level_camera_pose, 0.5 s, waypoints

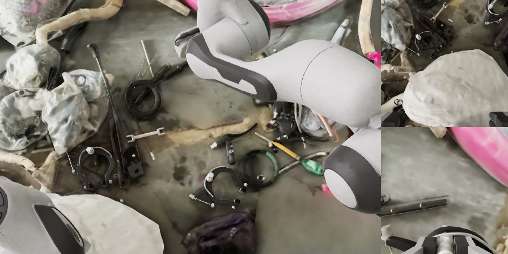R 59 1073 493, 0 100 -1, 91 0 41, 16. L -262 863 46, 0 100 1, 80 0 -60, 77. Camera 1176, 0 97 25, 100 0 0
R515768373500600499591500541016 L435716262500600501580500440077

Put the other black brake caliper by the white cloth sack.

R496765326500600500595500532000 L435716262500600501580500440078
